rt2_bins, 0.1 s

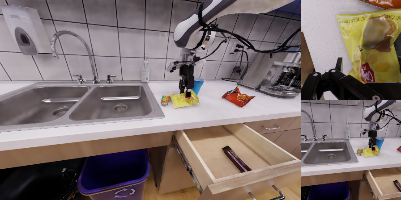R 669 96 225, -39 9 -92, 89 -21 -40, 86. Camera 250 407 441, 86 -23 -46, -24 -97 5

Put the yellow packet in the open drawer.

0 120 130 129 129 135 128 0
